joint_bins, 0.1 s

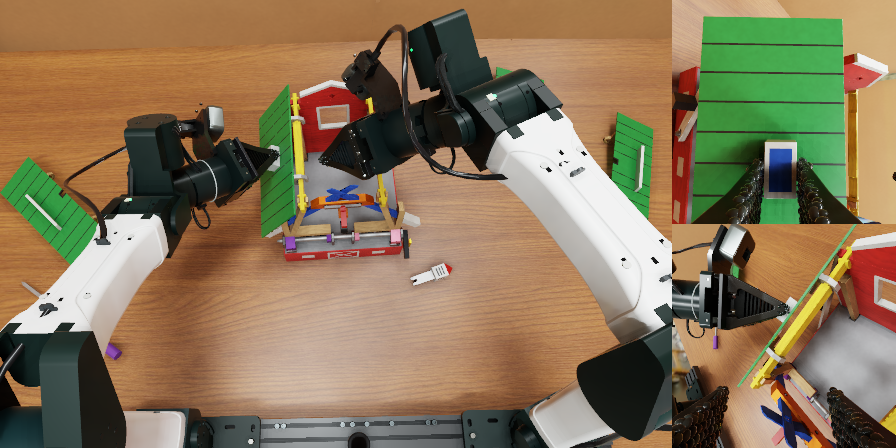R joints 24 102 96 -50 -37 0, 366 19 262, 16 72 -68, 62 -61 -50, 60. L joints -1 93 53 -1 43 -40, 404 132 173, 54 -69 -48, 3 -55 83, 20. Camera 67 33 789, 35 0 -94, -2 -100 0

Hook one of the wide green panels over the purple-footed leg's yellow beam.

128 128 128 128 128 128 155 129 129 123 141 130 123 14
